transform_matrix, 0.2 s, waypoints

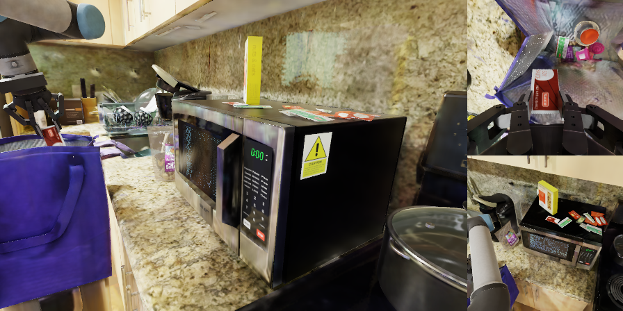R 483 413 207, 27 16 -95, -95 21 -24, 32. Camera 323 -449 349, 70 66 -28, 69 -72 3
matrix: -0.158 -0.949 0.273 0.483 -0.966 0.206 0.156 0.413 -0.205 -0.239 -0.949 0.207; gripper: 0.032

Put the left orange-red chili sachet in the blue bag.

matrix: -0.249 -0.932 0.265 0.484 -0.945 0.293 0.143 0.419 -0.210 -0.215 -0.954 0.094; gripper: 0.000
